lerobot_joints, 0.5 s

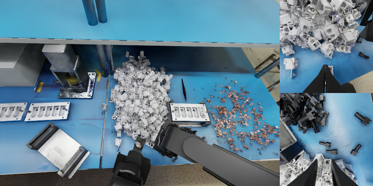R joints -77 31 113 -73 113 -4 -54, 528 -211 39, 23 -10 -97, -83 49 -25, 24. L joints 32 3 -58 78 21 35 -59, 482 -100 47, 59 -25 -77, -38 -92 1, 0. Camera 432 -68 553, 50 -10 -86, -7 -99 8
{"right_j1.pos": -76.7, "right_j2.pos": 31.1, "right_j3.pos": 113.3, "right_j4.pos": -73.3, "right_j5.pos": 113.0, "right_j6.pos": -3.8, "right_j7.pos": -54.2, "right_grip.pos": 24, "left_j1.pos": 31.6, "left_j2.pos": 2.9, "left_j3.pos": -57.6, "left_j4.pos": 77.8, "left_j5.pos": 20.6, "left_j6.pos": 34.5, "left_j7.pos": -58.7, "left_grip.pos": 0}

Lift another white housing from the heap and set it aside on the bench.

{"right_j1.pos": -76.7, "right_j2.pos": 31.1, "right_j3.pos": 113.3, "right_j4.pos": -73.3, "right_j5.pos": 112.9, "right_j6.pos": -3.8, "right_j7.pos": -54.2, "right_grip.pos": 23, "left_j1.pos": 31.2, "left_j2.pos": 2.9, "left_j3.pos": -57.8, "left_j4.pos": 76.1, "left_j5.pos": 21.2, "left_j6.pos": 34.3, "left_j7.pos": -56.9, "left_grip.pos": 0}
